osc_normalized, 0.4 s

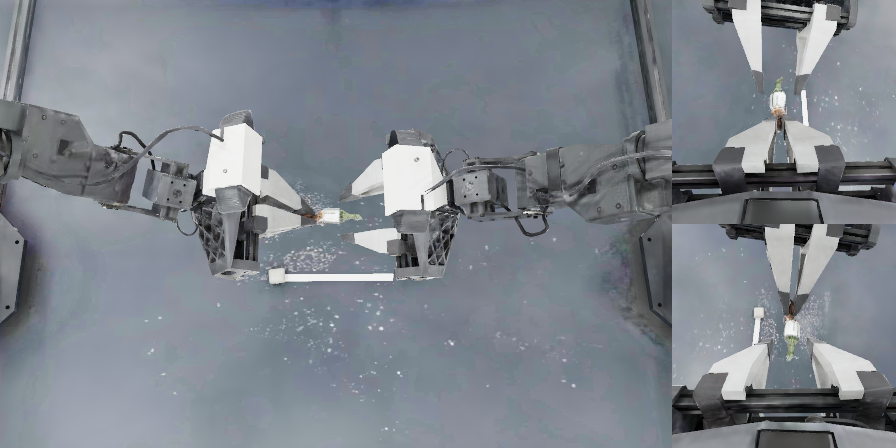R 51 -29 101, 5 80 -59, 99 5 14, 38. L 51 40 100, -1 -81 -59, -100 0 2, 5. Camera -169 -9 788, 29 1 -96, 0 -100 -1

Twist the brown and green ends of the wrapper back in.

[-0.011, -0.027, -0.003, -0.001, -0.211, 0.005, -0.21, 0.000, 0.000, -0.002, 0.000, 0.000, 0.000, 1.00]
